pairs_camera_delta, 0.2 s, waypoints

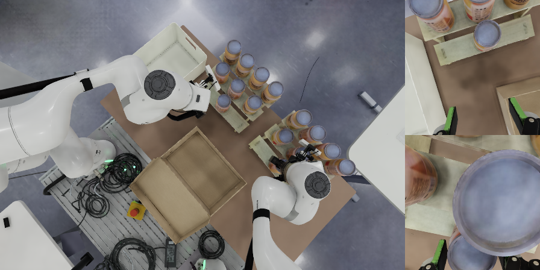R 334 130 904, 9 -1 100, 83 56 -7, 71. L -27 -121 813, 20 -2 98, 58 81 -10, 76. Camera 1033, 1 -13 -99

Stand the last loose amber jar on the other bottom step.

R: position x=-1 y=-2 z=-15 rotation rx=+0.8 ry=+0.0 rz=+0.1 grip=+5 | L: position x=+0 y=+0 z=+0 rotation rx=-0.3 ry=-0.4 rz=+0.1 grip=-1
